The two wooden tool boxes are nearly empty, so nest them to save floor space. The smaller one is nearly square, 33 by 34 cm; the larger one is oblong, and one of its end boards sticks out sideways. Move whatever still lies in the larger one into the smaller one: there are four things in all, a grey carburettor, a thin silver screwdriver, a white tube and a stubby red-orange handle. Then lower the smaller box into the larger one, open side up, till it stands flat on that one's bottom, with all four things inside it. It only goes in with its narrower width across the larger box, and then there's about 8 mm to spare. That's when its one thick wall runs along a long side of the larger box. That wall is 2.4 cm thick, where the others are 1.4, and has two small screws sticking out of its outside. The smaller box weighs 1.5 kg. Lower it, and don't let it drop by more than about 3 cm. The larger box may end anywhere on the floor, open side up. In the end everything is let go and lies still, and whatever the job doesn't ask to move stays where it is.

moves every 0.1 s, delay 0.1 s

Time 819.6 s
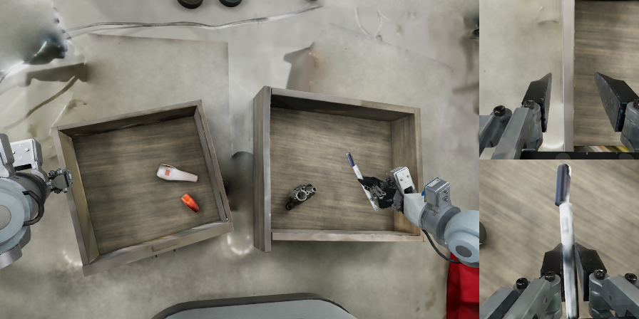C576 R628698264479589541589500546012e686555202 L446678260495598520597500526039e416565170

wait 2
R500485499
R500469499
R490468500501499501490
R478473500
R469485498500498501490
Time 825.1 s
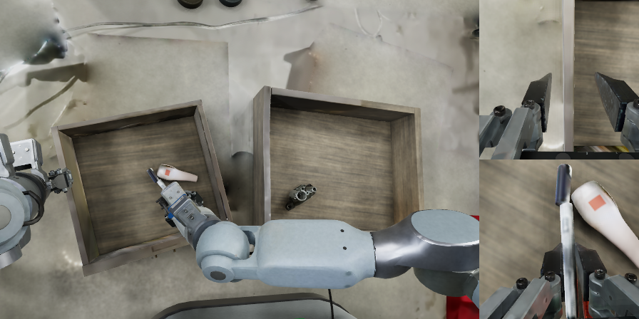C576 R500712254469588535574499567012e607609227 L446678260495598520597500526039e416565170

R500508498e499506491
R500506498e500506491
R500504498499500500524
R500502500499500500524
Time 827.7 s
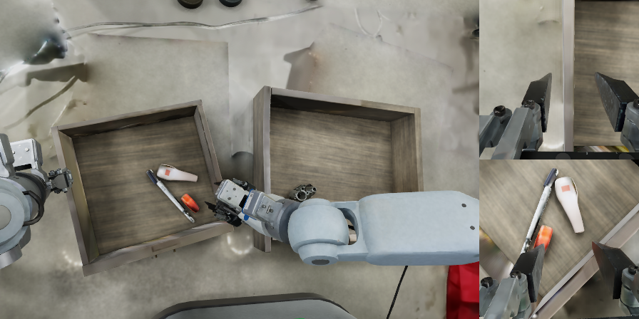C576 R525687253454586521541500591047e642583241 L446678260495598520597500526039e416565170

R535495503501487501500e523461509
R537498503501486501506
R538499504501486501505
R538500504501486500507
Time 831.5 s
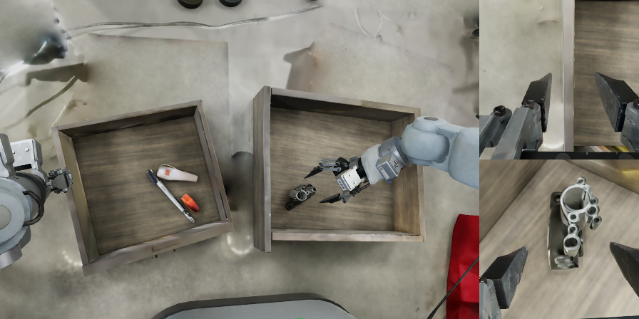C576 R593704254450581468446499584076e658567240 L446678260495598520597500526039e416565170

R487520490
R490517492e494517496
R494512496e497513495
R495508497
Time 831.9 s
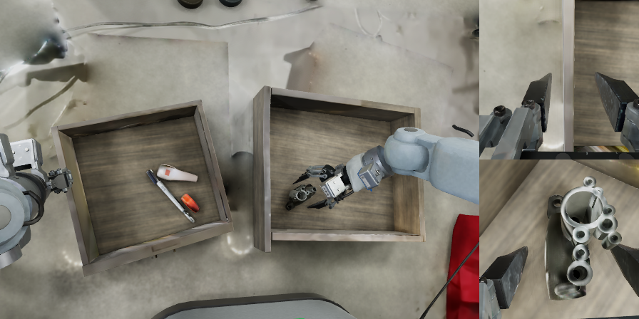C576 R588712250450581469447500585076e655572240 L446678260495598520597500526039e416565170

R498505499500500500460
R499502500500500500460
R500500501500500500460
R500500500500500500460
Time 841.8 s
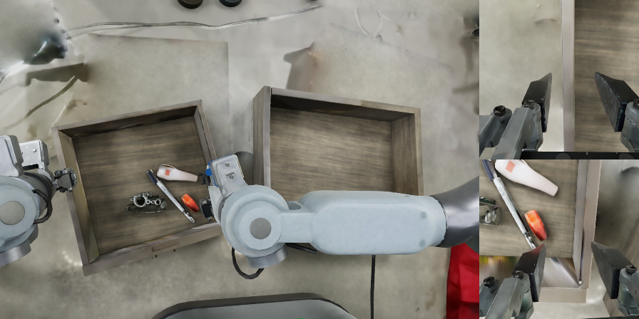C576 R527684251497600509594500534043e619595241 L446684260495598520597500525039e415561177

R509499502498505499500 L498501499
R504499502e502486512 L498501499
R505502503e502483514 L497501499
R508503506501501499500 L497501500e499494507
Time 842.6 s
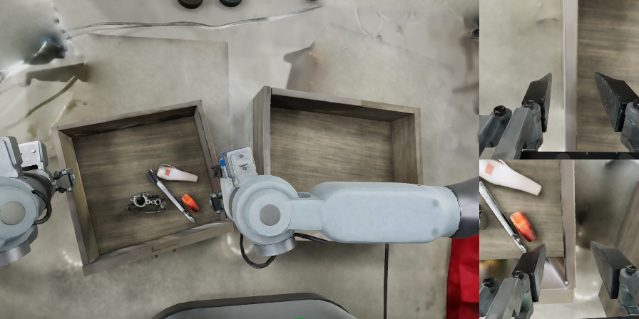C576 R532685252498600506596500527043e622590244 L446685260495598520597500525039e414559179

R502500504
hold
hold
R500510501 L500509500
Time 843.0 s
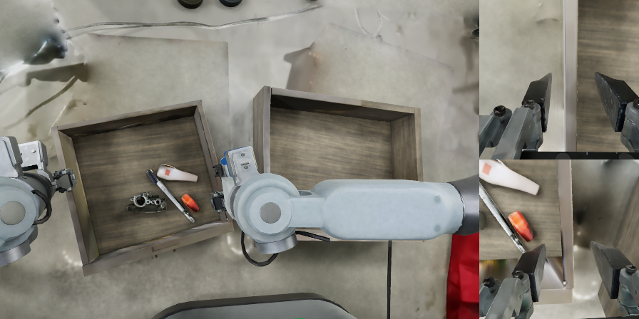C576 R533685252498600506596500527043e622589246 L446685260495598520597500525039e415560179

R500519501 L500519500
R502527499 L500527498
R501531499 L499531498
R502529499 L499529498
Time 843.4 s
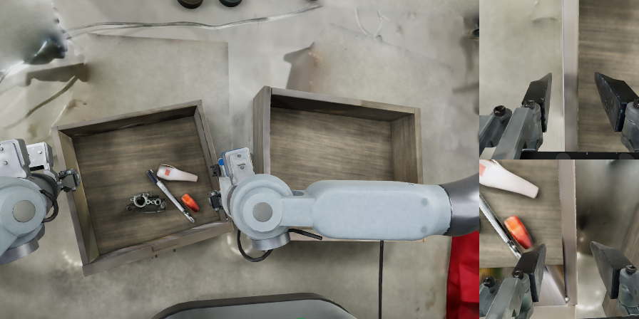C576 R532693253498600507596500526043e621591244 L446693261495598521597500525039e416565180

R503525499 L498524498
R502518500 L498517498
R501513499 L498512499
R501506499500500500460 L499506499499500500460e501501506
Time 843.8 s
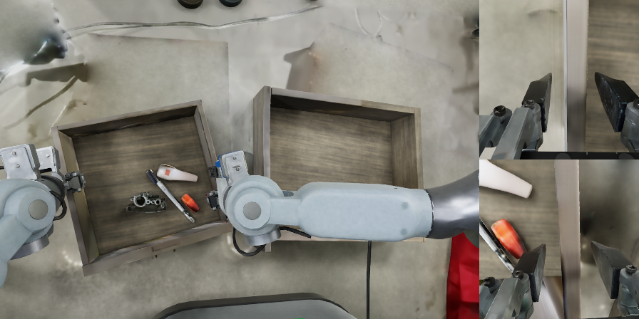C576 R532702253498600507597500526043e618594243 L446701260495598520597500526039e418571181

R501502499500500500460 L500502499499500500460e500499505
R501501500500500500469 L499500501500500501474
R500501499500500500487 L500500501500500501487
R500501499500500500487 L500500501500500500487
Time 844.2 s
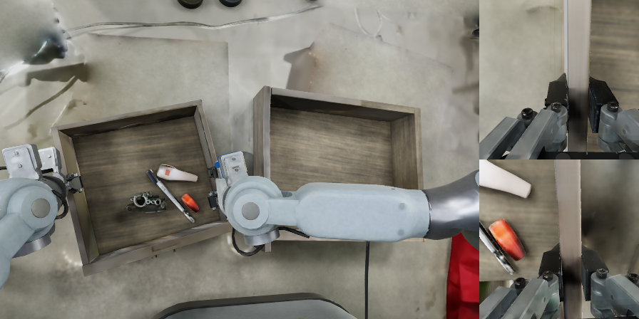C576 R532702253498600507596500526014e618594242 L446702260495598519597500526014e419571182

R500501499500500500487 L499500501500500500487
R500495499 L499494501
R500490500 L499489501
R500480500 L499479501
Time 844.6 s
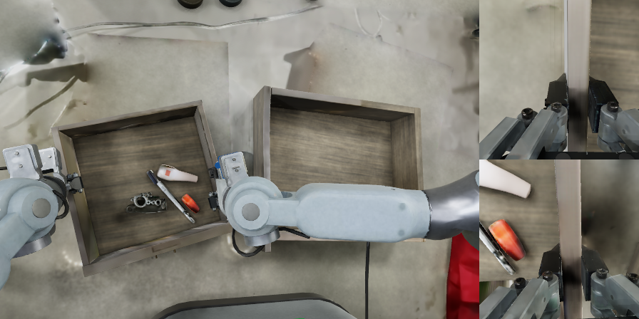C576 R533702252499600506596500526014e618594242 L446702259495598519597500526014e418570182

R499471504e507496502 L499470505
R498461505e509492504 L498460507
R498456504 L498454507
R498453505 L498450507
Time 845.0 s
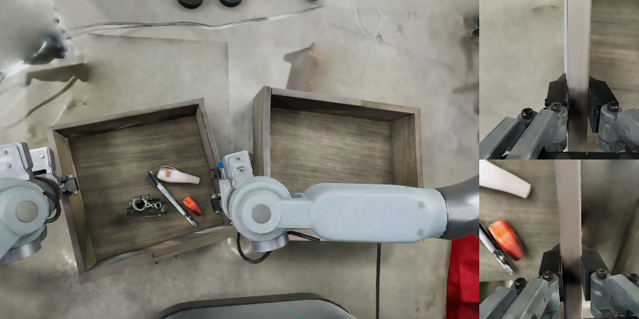C576 R533691251499600506596499527014e621592244 L446691258495598517597500526014e416563180

R498452506 L499449508
R499458506 L499456508
R499464506e501471519 L499463508
R499479504e499476516 L499477507
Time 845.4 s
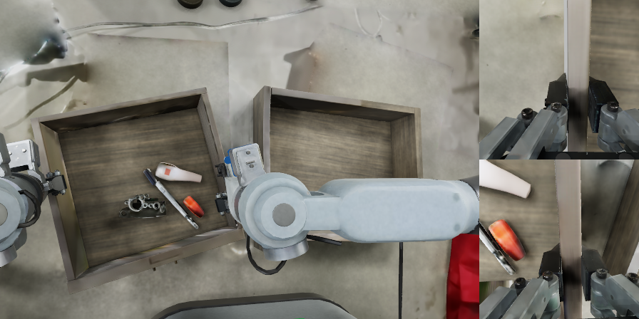C576 R533674251499600505596500526014e623586247 L446674258495598518597500526014e413551178

R500491506 L499489507
R500497503 L499495505
R499497502 L499496504
R499497502 L499496504
R499497502 L499496504
R499498502 L498497504
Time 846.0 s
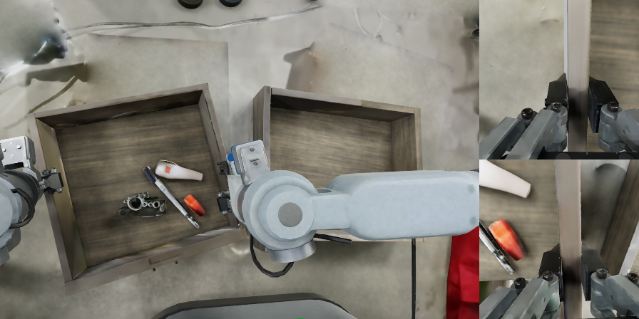C576 R533671252499600506596500526014e623581251 L446671259495598518597500526014e412549178

R499498501 L498498503
R500499501 L499498502
L499499501
hold
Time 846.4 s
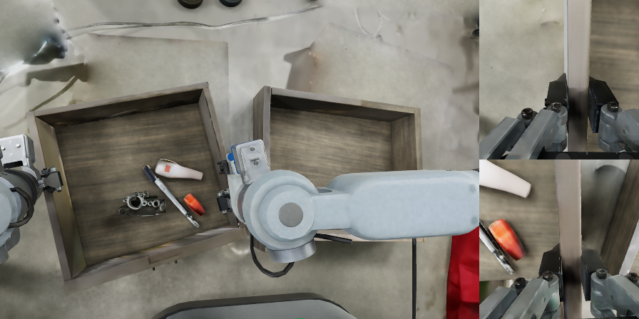C576 R532670252498600507596500526014e624581251 L446670260495598519597500525014e412549178

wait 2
R506499500500501500490 L506499502
R513499500 L512499503
R521499499500502500490e517482505 L521499504500502500490
R526498499e520476507 L526498505
R532497500500502499490 L532498506500502499490
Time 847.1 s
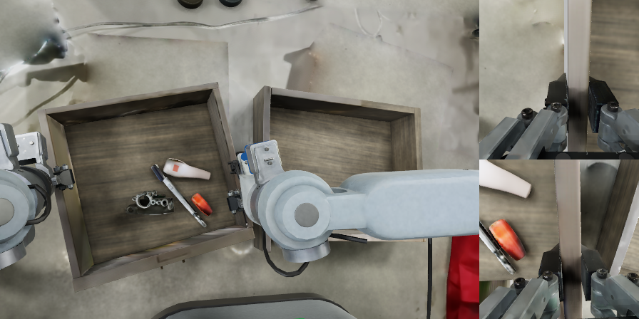C576 R538670252498600506597500524014e629577251 L452669261495598519597501524014e413553179

R533497499 L535498506500503499490
R534498497500503499490 L535498506
R534498497e527480496 L536498506500503500490
R534499497500502500490e527477496 L536498506
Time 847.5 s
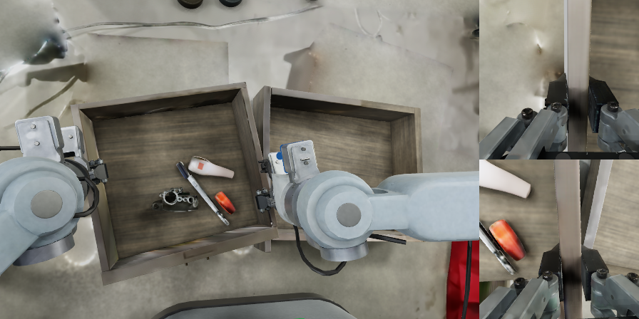C576 R551669253499600507598500521014e640571249 L465669264496598519598500521014e416562183

R535498497500502499490 L536499505500503500490
R535498497500502499490 L536499505e511519518
R533498497499502500490 L535499505500503500490e511517520
R533498497499502500490 L535499506500503500490
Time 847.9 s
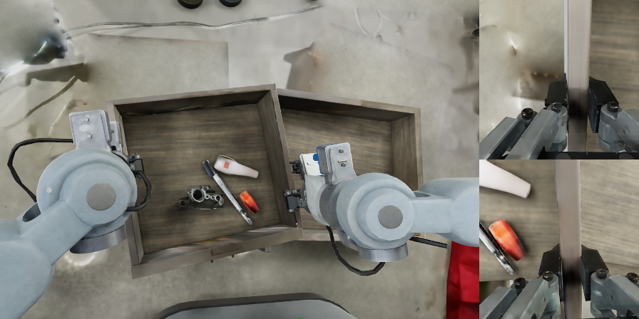C576 R565668252499600507598499518014e652564246 L480668267496598519598500518014e420572189

R534499497500503500490 L535499505500503500490
R534499496 L535499504
R533499496499502499490 L535499504499503500490e515512525
R533499497499503499490 L535500505499503500490e515509528
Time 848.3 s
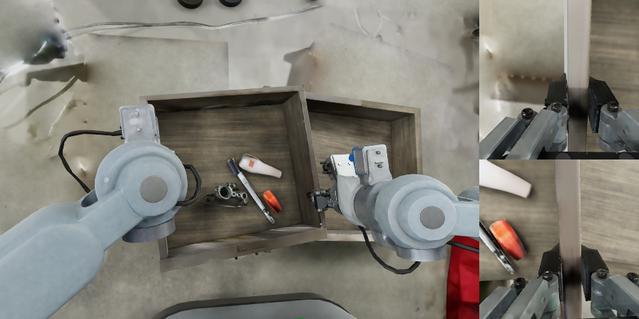C576 R579667252499600507599500515014e664559238 L494667269497598520599500514014e426580197

R533500498 L535499507500503500490
R534500497500502500490 L536500505
R534500496499503500490 L536500504500503500490
R533500496499503500490 L536500505500503500490e518503530
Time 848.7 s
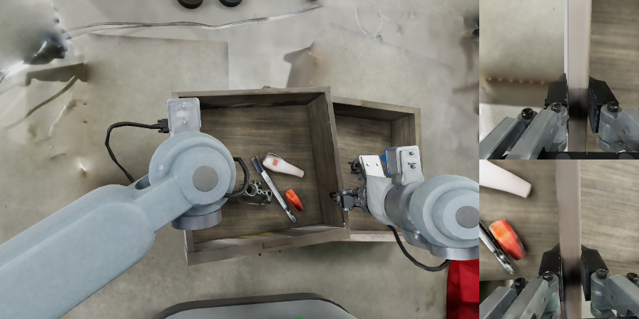C576 R592666252500600507599499512014e673554228 L508666272498598520599500511014e434585207

R533500497500503500490 L535500506500503500490e518498533
R533500497500503499490 L535500507500503500490
R533500496 L535501505500503500490
R532500496499502499490e514493470 L535502505500503500490
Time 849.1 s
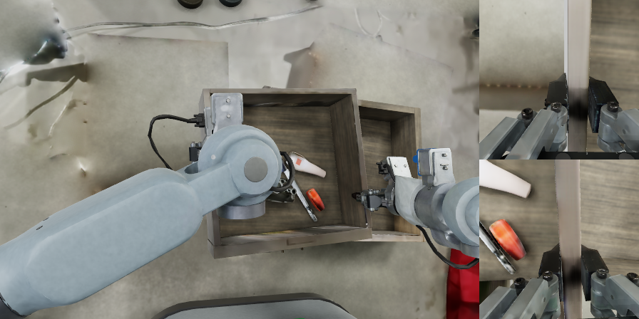C576 R606666252500600507600499508014e681550217 L522666275499598520600500508014e442587218

R532500497499503499490e513494470 L535502505500503499490e522497528
R532500497499503499490 L534502506500503499490e521492529
R532500497500503499490 L534501507500503499490
R533499497500503498490 L536502506500503499490
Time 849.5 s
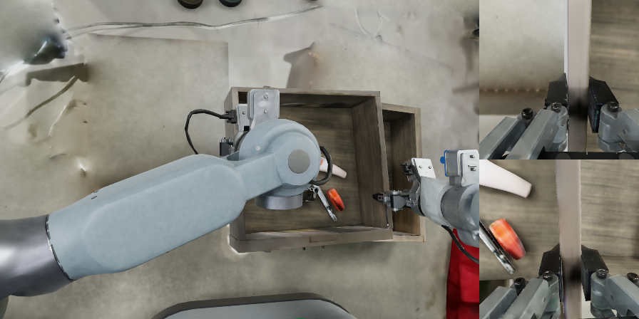C576 R619665251502600507600498505014e686546206 L536667277501598519600498504014e451588228

R533499497499503498490 L536503506500503499490
R533500498499503499490 L535504506500503499490e525494523
R532500498499503499490 L535504506500503499490e524490524
R532500497500503498490 L534503507501503499490
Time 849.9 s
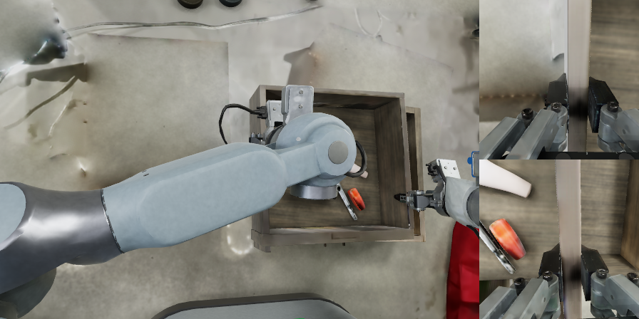C576 R632664251505600507600495502014e689543196 L550668280504598519600496501014e462588235

R531500497500503498490 L533503506501503499490
R519501497 L521503503
R517501498 L518502503e514489514
R518501498499502500490 L520501503500502499490e515486516
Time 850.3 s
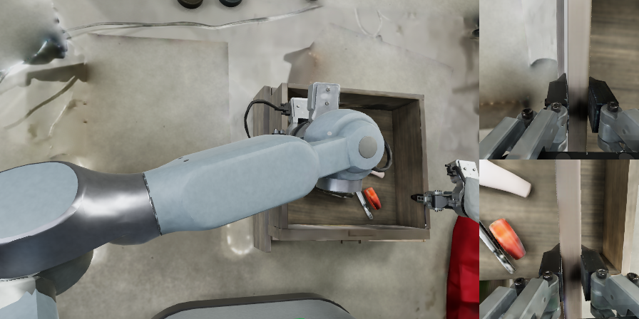C576 R642664251507600507600493499014e691540190 L561669282506598519600494498014e470588240

R519500498 L520501504
R513501498 L514501502
R512501498500501499490 L513501501
R510501498 L511501501e509489511
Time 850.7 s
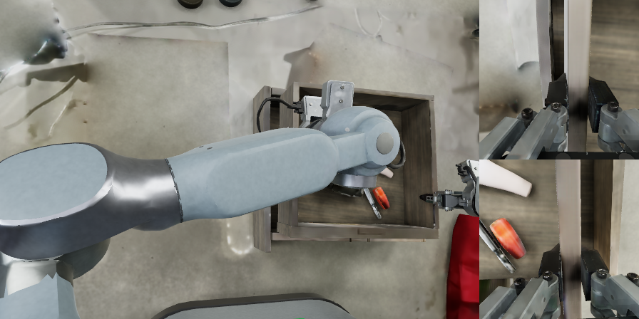C576 R648664251507600507600493497014e691539186 L567670283507598519600493497014e475585244

R509501498 L510501501500501500490e508486512
R508501498499501500490 L508500502
R508501498 L509501501501502500490
R508501498 L509501501
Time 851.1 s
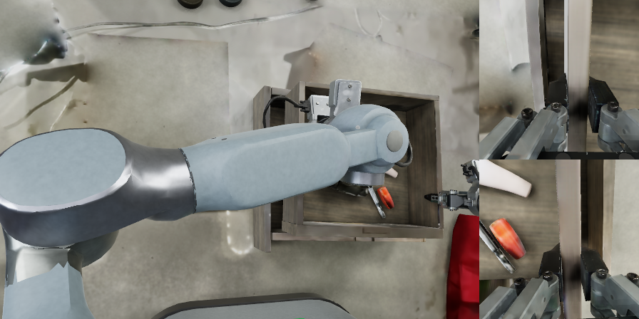C576 R651664251508599507600493497014e691538185 L571670283507598519600493496014e478582247

R508501498500502500490 L509500501e508491508
R505501498 L506500501e505491507
R503501498 L503500501
R502501498 L502500499
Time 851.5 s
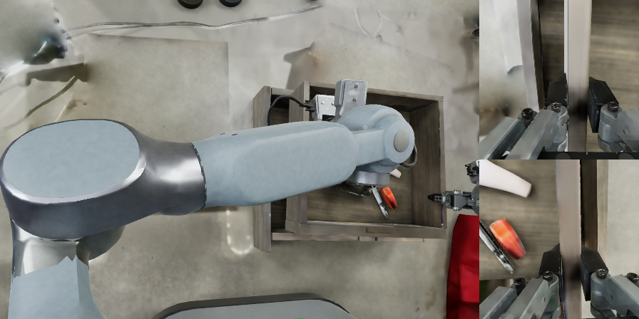C576 R653664251508599507600492496014e691538184 L573670284508598520600493495014e480580249

R502501498 L502500499
R501501498
R501501498 L502501499
R501501498
R501501499
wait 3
R500503500 L499503499
R500506500499499499490 L499506499
R500509499 L499508498
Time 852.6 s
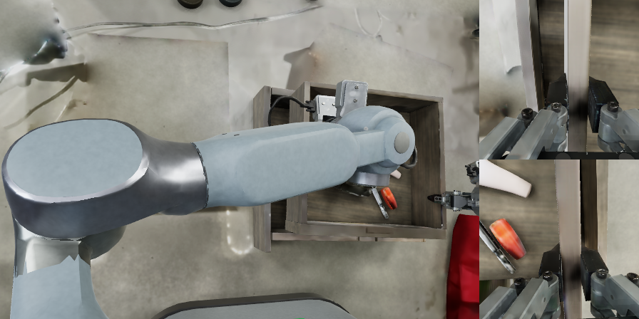C576 R653665250508599507600493495014e691538184 L573671284508598520600493495014e480580249

R500510499 L499509498
R501511499 L500511499e502498502
R501512500 L501512499e503498502
R501513500 L500512500
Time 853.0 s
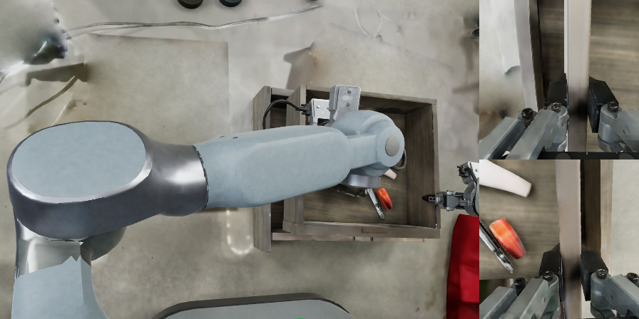C576 R653669250508599506600492496014e691539187 L573675284508598520600493495014e481581249

R501515500 L500513500
R501517499 L501516498
R501519498 L501518498
R503521498500500501490 L502517498499500501490
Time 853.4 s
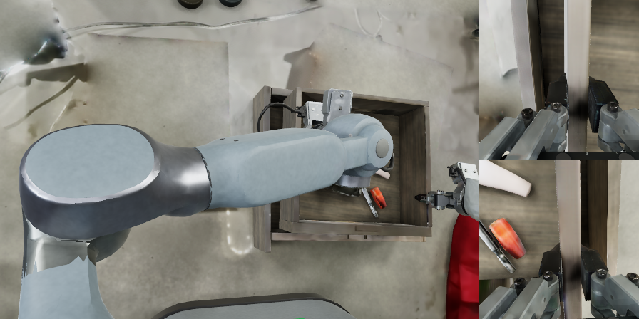C576 R653675251508599506600492496014e690541191 L572681284507598520600493495014e482582248

R503523499500500502490 L502516498499500502490
R504525499500499503490 L503516499499500503490
R505527499500499503490 L503516499500500504490
R504517498 L503510498e509509495
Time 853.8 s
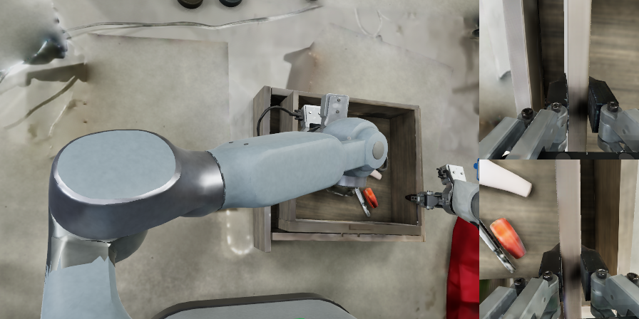C576 R654684251504600507600496496014e690544195 L573687284504598520600497495014e486584247

R502516498499500501490 L501511498e506511493
R501518499 L501513499499500501490
R502518499 L501514498
R503514498500500501490 L502511498
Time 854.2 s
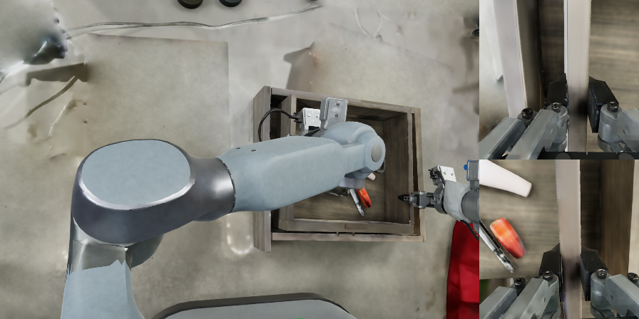C576 R654691251502600506600499496014e689546198 L573692284501598520600500495014e490587246

R503509498 L502506498
R503507498 L502506499
R501508499 L501507499
R501509499 L501508498e504509494
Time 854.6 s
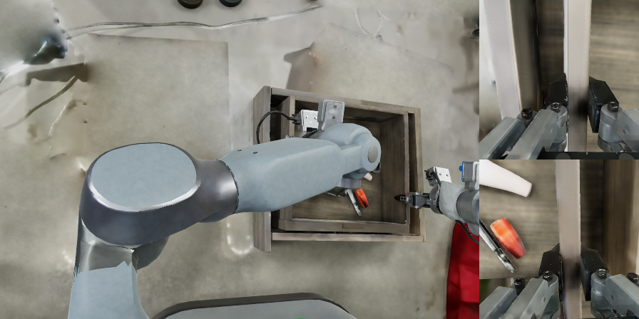C576 R654695250500600507600500496014e688548200 L574695284501598520600499495014e491589245

R502508499 L501508498e504509493
R502508499 L501507498
R502507499 L501506499
R502504499 L501504499
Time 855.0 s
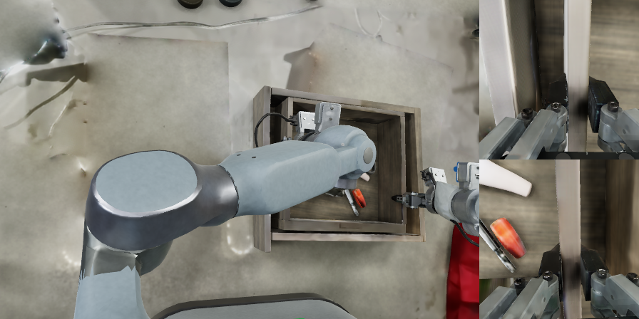C576 R654698250500600507600500496014e687549202 L574698284501598520600500495014e492591243

R502502499 L501502498
hold
hold
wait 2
R501501499500499499516 L501500499500500501516
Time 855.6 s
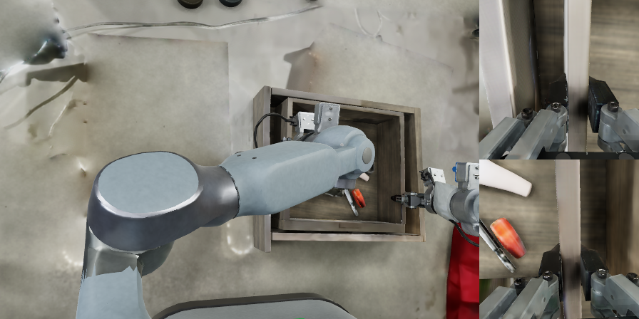C576 R654698250500600506600500496014e687550202 L574699284501598520600499495014e492591243

R501501500500499499516 L501500499500500501516
R500500499500500500513 L501500499500500500513
R498500499 L499502498
L499502498
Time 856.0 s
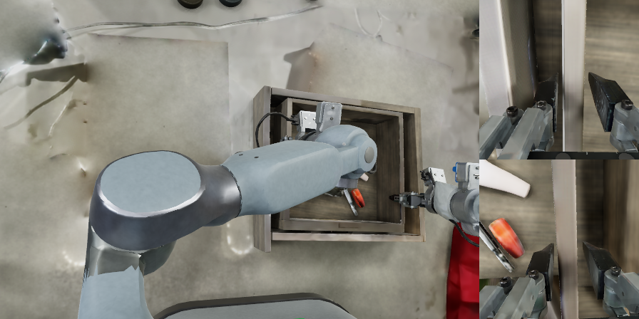C576 R655698250501600507600499496028e687550202 L574698284501598520600500495028e493591243

L500501497
L500501498
R499485499 L500485499
R499469500 L500470499
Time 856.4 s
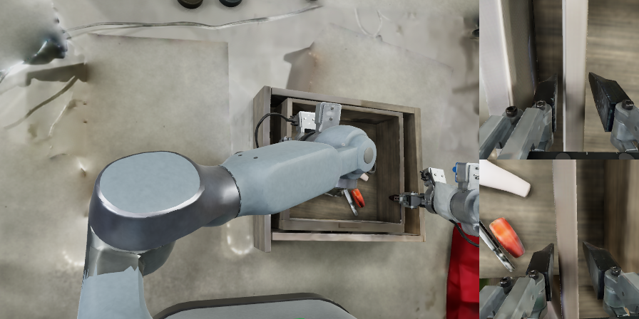C576 R655697250501600506600499496028e688549201 L574698283501598520600500495029e492591244

R502456503501500500505 L499455502
R503450505501500501505 L496449502
R511453505501500501513 L489451502501500499514
R518457506501500500511 L485455501501500499514e474484505
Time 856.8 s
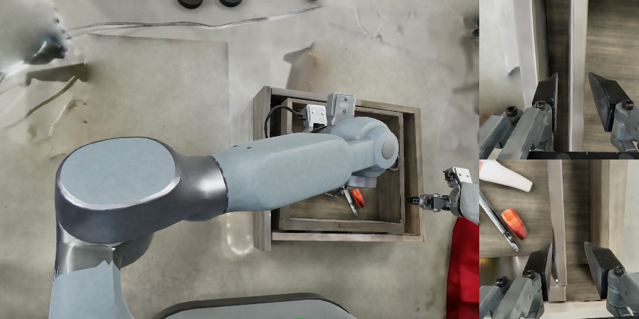C576 R657681249501600505600499496033e690541190 L571681283500598519600501496031e486586246

R512475504501500500508 L490475500500500499510
R502491505 L500491501
R498499501
hold
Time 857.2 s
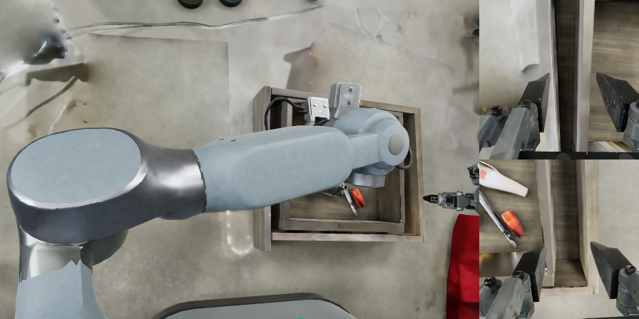C576 R661672250501600506600499496042e691538183 L568673284501598520600500496042e480582247

hold
hold
hold
hold
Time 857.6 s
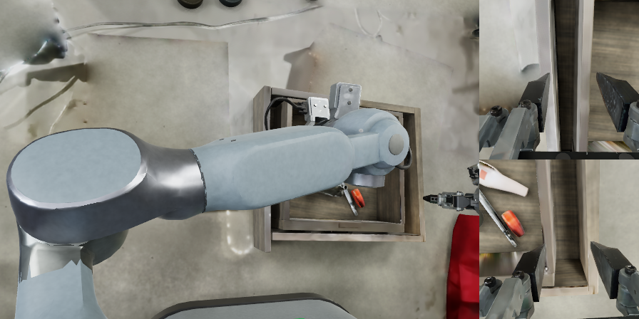C576 R661672250501600506600499496043e691538183 L568673284501598520600500496043e480582247

hold
hold
hold
hold
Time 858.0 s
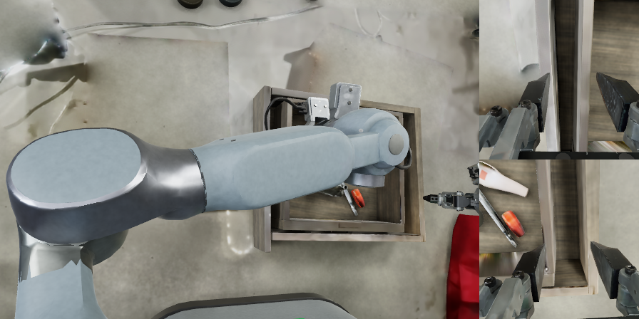C576 R661672250501600506600499496043e691538183 L568673283501598520600500496043e480582247

hold
hold
hold
hold
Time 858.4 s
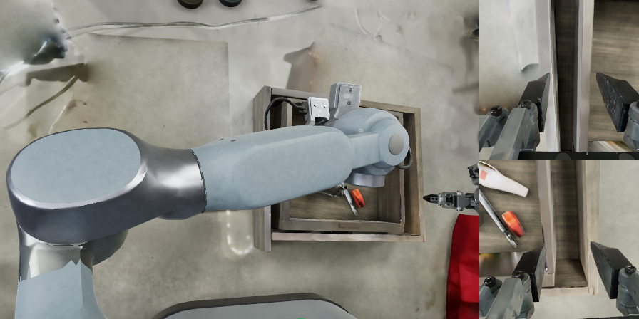C576 R661672250501600506600499496043e691538183 L568673283501598520600500496043e480582247

done
